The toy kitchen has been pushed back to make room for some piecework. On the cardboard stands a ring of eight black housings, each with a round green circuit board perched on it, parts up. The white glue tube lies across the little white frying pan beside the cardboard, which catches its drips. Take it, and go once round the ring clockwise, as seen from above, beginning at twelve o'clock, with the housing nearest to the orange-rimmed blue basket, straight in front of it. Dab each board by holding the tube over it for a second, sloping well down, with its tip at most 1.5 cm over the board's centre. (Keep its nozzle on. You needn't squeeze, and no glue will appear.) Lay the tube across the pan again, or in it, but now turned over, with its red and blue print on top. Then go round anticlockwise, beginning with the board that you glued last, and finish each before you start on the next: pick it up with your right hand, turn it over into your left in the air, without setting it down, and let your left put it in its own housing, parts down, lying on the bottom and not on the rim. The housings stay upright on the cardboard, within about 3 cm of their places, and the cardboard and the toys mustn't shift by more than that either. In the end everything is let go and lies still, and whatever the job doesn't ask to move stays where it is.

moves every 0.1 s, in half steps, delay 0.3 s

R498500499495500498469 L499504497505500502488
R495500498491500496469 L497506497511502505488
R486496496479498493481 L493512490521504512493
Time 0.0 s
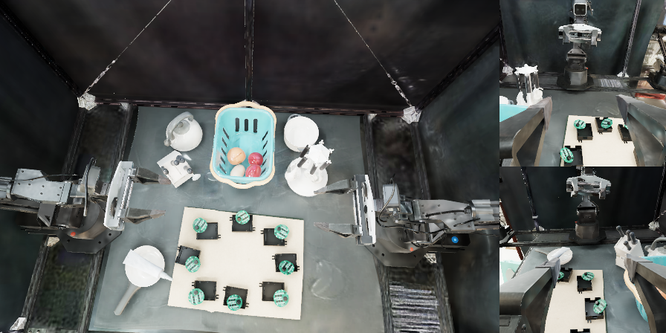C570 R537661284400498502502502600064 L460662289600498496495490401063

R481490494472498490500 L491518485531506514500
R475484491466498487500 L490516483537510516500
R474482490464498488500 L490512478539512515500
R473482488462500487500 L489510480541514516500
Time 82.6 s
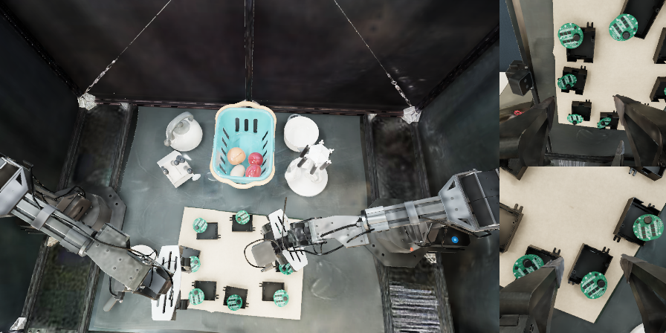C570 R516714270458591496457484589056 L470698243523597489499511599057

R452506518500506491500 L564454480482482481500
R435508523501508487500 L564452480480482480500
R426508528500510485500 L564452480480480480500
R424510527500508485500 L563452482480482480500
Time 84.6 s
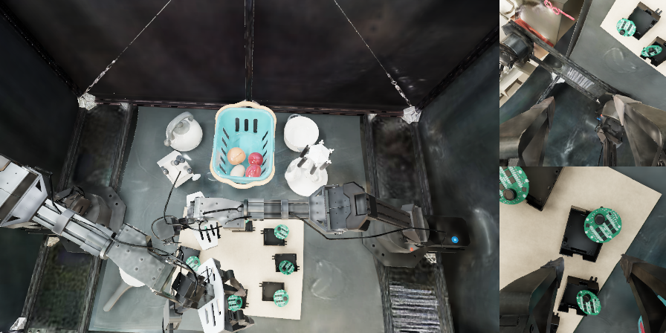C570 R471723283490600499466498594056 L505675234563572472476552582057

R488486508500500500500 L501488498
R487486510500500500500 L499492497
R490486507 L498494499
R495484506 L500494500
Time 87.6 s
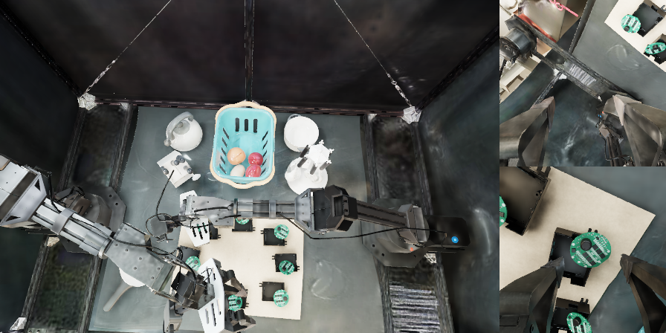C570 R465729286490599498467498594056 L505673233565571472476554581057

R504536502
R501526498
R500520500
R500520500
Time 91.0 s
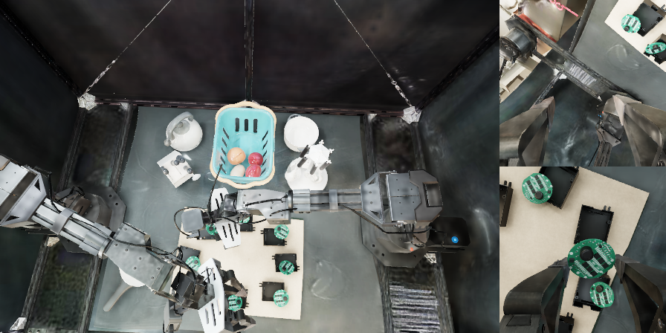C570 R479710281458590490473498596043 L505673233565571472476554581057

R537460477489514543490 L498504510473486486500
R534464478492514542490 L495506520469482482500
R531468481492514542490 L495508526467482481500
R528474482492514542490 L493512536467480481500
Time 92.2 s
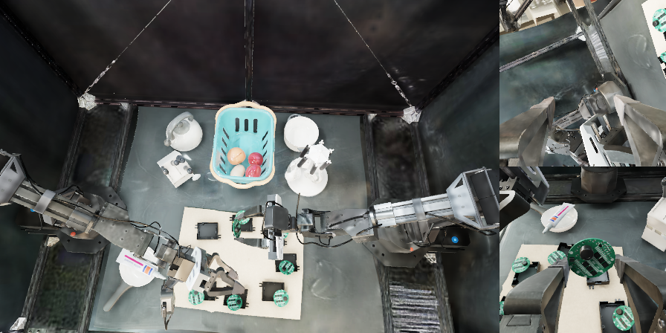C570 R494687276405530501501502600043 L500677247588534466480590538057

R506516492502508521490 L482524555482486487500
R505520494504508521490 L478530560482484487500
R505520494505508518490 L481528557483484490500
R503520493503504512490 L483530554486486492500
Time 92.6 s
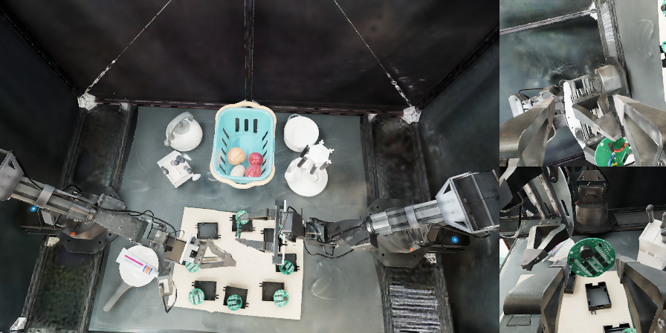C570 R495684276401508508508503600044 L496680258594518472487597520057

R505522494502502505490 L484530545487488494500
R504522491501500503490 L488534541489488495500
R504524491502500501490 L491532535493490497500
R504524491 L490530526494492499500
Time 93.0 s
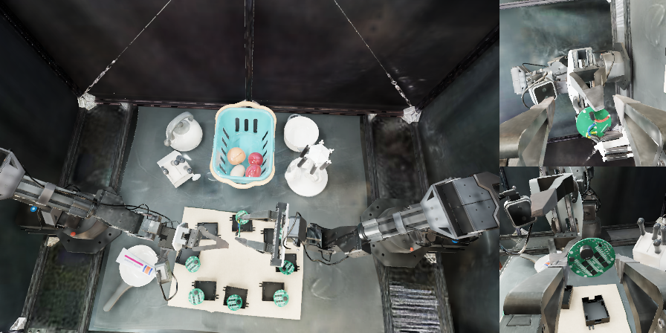C570 R495684277401495513513502599044 L492681267597507479495599509057

R505522489 L493526521495494502500
R504524491 L494526519495496502500
R503524488 L495526520495496502500
R501516492 L494528519497496501500
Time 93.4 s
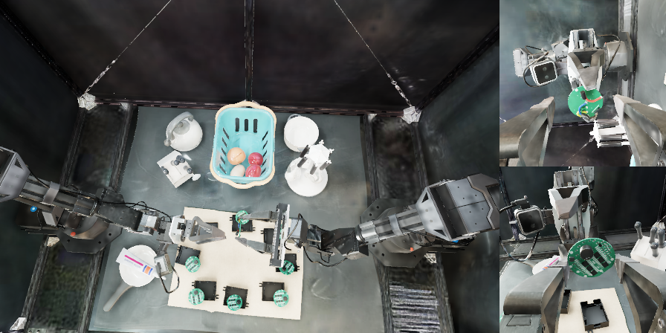C570 R495684277401491515514502599043 L490683273599502483499600504057

R502510495 L494528517497496501500
R501506498 L493528515
L496526509
L499524506499498506500
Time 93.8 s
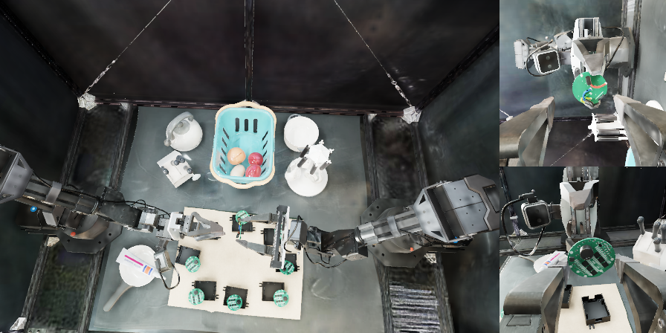C570 R495686276401493514514502599043 L489684275599499485501600501057

L499522502499498506500
L500524504499498506500
L499522502
L500520500
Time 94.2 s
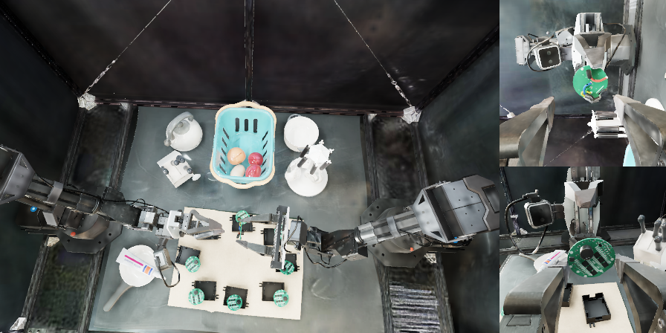C570 R495687275401493513513502599043 L489684277599498487502600500057

L499516502
L500512500
L500506500
hold
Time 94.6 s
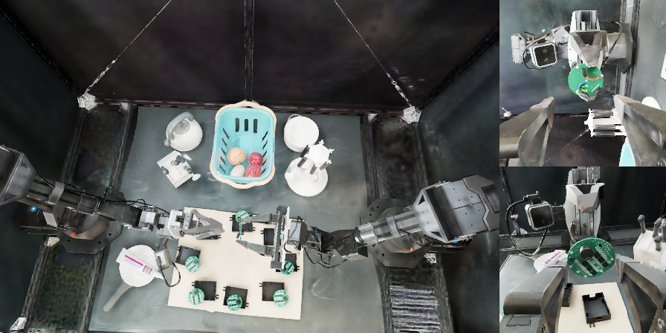C570 R495687275401493513513502599043 L489686277599499487501600500057

hold
hold
L512500499
L523498497
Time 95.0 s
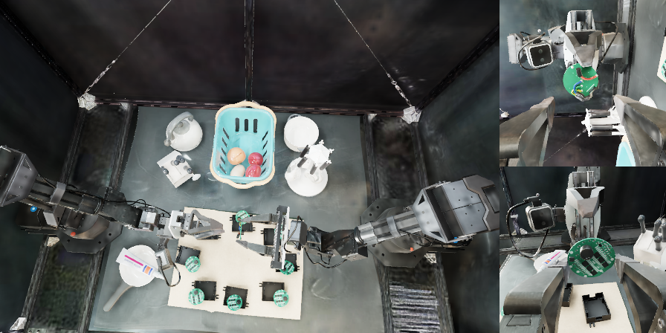C570 R495687275401493513513502599043 L489687277599500487500600500057

L535492496
L539488496
L537486495498500499500
L530488496
L528488497
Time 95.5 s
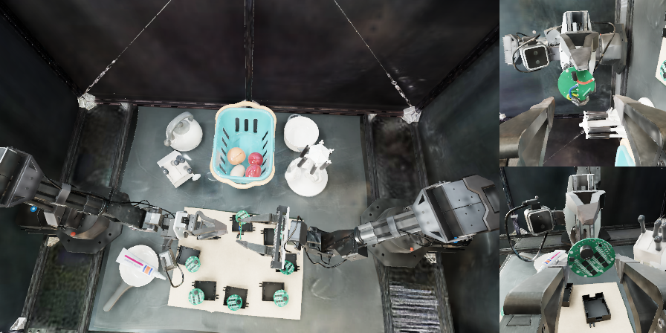C570 R495687275401493513513502599043 L492688277599502487498600500057

L521488498
L521488498
L523488497
L524488500
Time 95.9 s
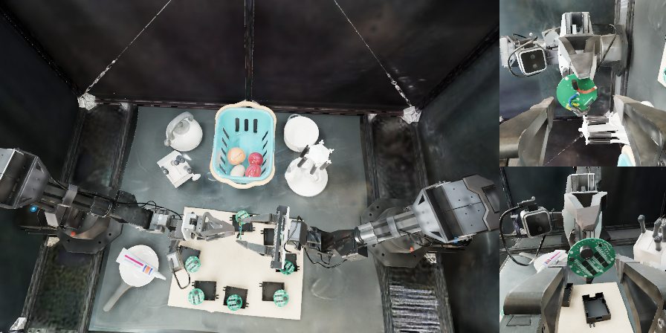C570 R495687275401493513513502599043 L496688276599503487497600500057

L520488500
L513486499
L510486502
L508486501
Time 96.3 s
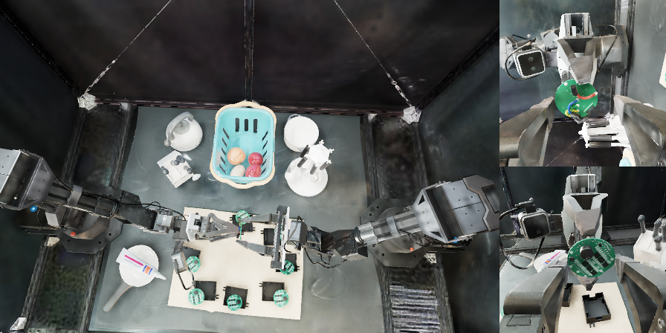C570 R495687275401493513513502599043 L498688276599503487497600500057

L508486501
L508486501
L505490502
L504492502
L502496501
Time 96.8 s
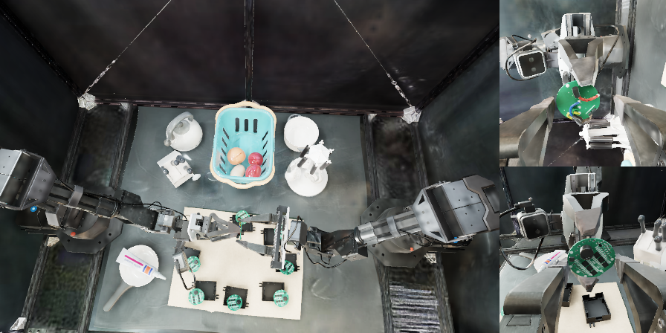C570 R495687275401493513513502599043 L499688275599502487498600500057

hold
hold
hold
hold
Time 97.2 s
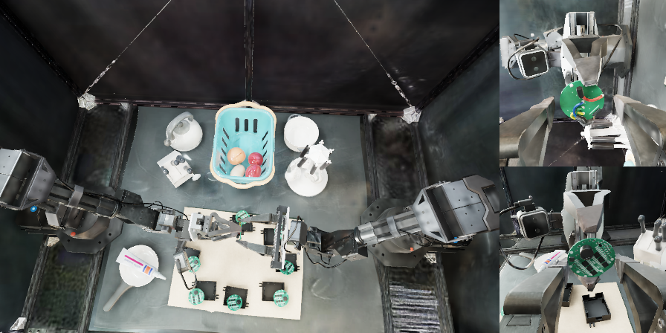C570 R495687275401493513513502599043 L500687276599502487498600500057

hold
L500498500502500501475
L500498500502500501475
L500498500500500500485
L500498500500500500491
L498500499500500500491
L498500499500500500491
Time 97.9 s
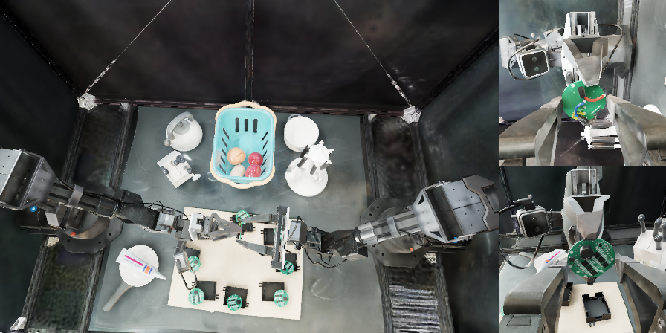C570 R496687275401494513513502599043 L500687276599502487498600500042

hold
hold
R500498500499500502514
R500498500499500502512
R500500500500500500508
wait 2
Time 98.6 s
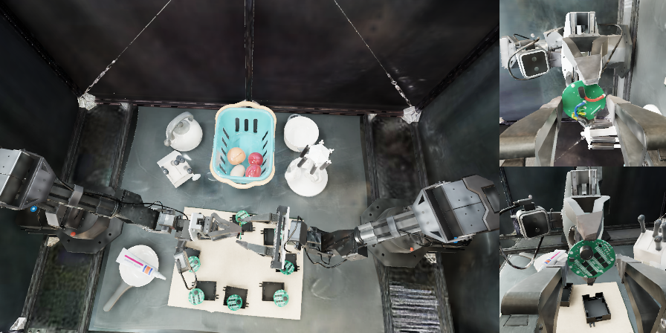C570 R496687275401493514513502599050 L500687276599502487498600500042

hold
R513500501
R527502508
R554506511
R572504515499498497500
R564516500499490488500 L497504501500500504490
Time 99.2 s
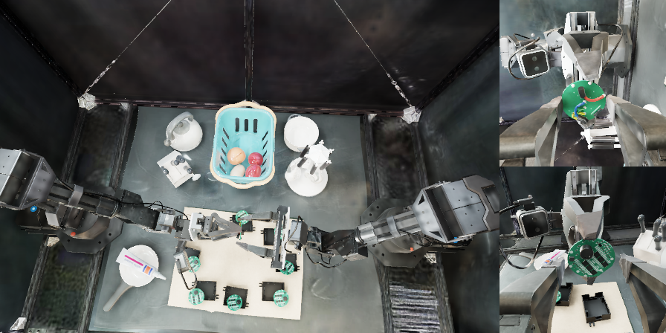C570 R496687276401494513513502599054 L500687276599502487498600500042

R548526486497482481500 L495508502498500510490
R527538479500478471500 L489520504493498521490
R514542478499476467500 L482528505489498530490
R509542480502478461500 L478536505487498538490
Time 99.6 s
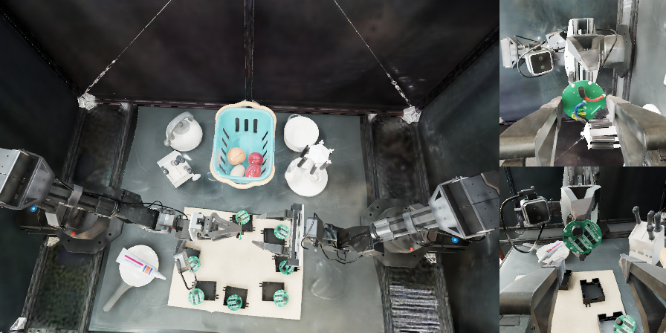C570 R506689276400498509509502600054 L500687276599503487497600500042

R506540481505480460500 L473540506488498543490
R502526481511482461500 L473544506487496544490
R499522487513482462500 L474542508487494544490
R498514490516484463500 L477536507488492543490
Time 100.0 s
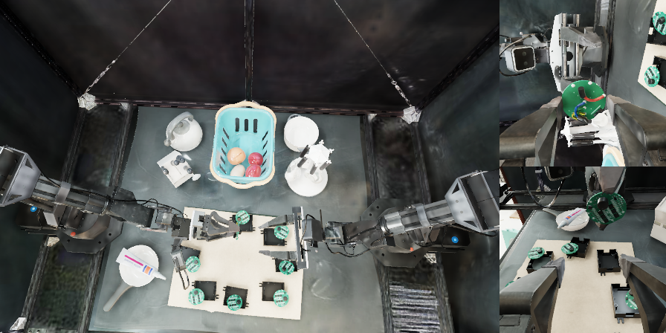C570 R509697270402519494494502600054 L497691276597520487479598493042

R498512499523488464500 L481530509488492541490
R497504501524490465500 L482530507488490541490
R497500501525490468500 L481532509488490541490
R498498499523488469500 L480532506488488541490
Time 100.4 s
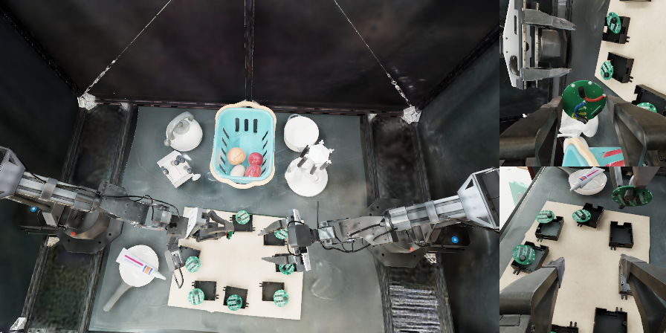C570 R510702267411543486483496598054 L491699277589544488454587484042

R497494497522488470500 L480530506488488541490
R498492495515490476500 L479530508493488541490
R498496495512492483500 L481532509493486541490
R497496497506496492500 L481536509495486541490
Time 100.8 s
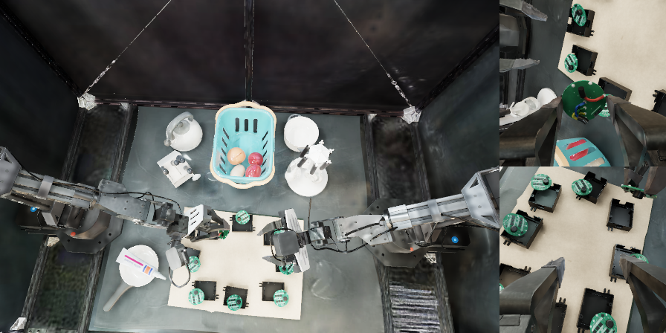C570 R510704267423563488474486596054 L486706278575565489435571474042

R495498496 L481536509495486541490
R493496497 L479536508496484542490
R495498498 L479536508496482544490
R495496496 L479538508496484542490
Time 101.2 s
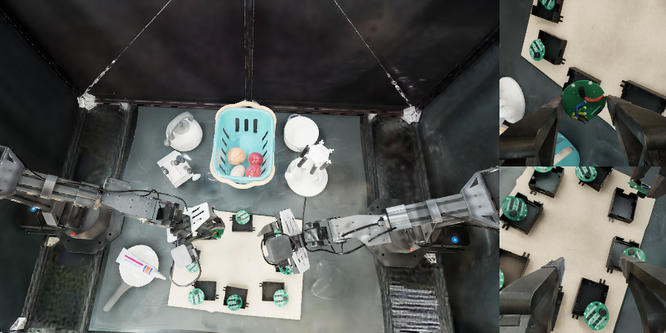C570 R511703267430571490469483593054 L481711279558581491422552465042

R495496496 L479536508496484542490
L479536508499484541490
L482530507500484535490
L487524505500488529490
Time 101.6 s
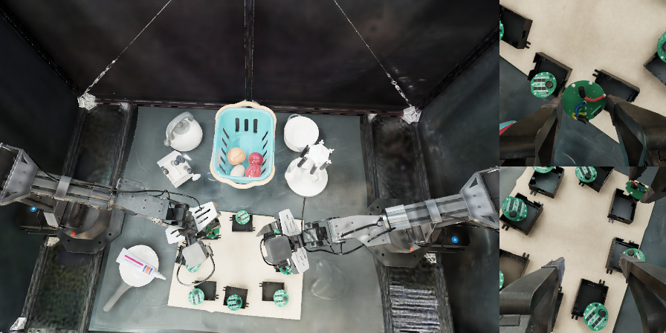C570 R510703267430571490469482593054 L476717280537593493416530455042

L491520505501492522490
L491518505502492521490
L491516505501492518490
L491516505501492518490
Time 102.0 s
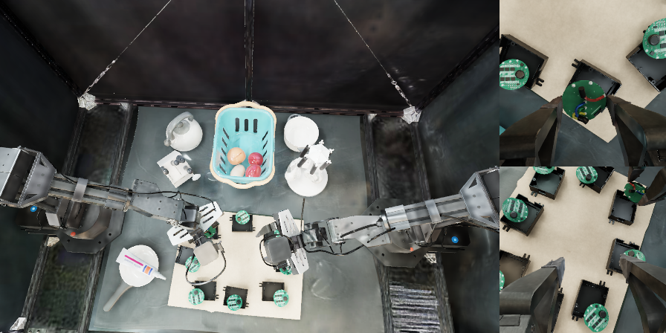C570 R510703267430571490469482593054 L473721281518598495416513448042

L494514504501492518490
L494514504501492518490
L497510503501496512490
L501506503
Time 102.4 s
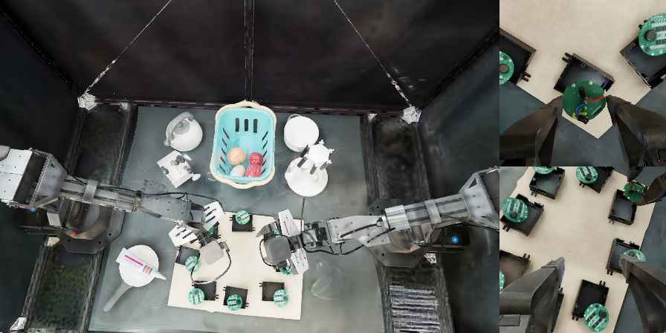C570 R510703267430571490469482593054 L470724281508600496418504443042

L504504502
L503504503
L501502503
L501502503
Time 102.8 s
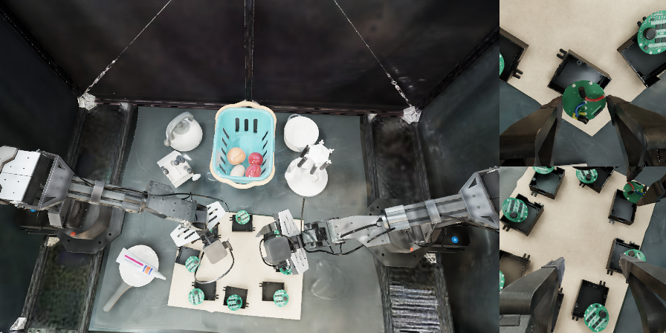C570 R510703267430571490469482593054 L469725281503600496419500441042

hold
hold
hold
hold
hold
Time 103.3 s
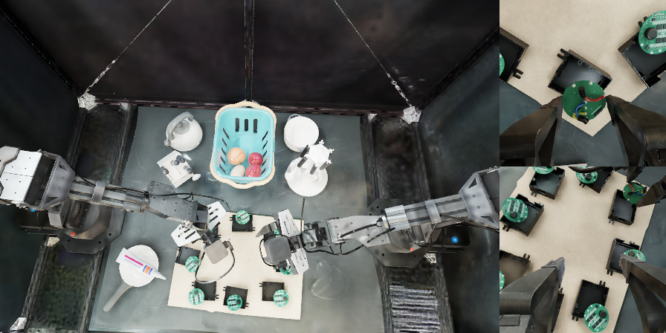C570 R510703267430571490469482593054 L470725282502600496419499441042

L502512501
L502522501
L502530501
L497532501498498499490
L493530501
L491528500
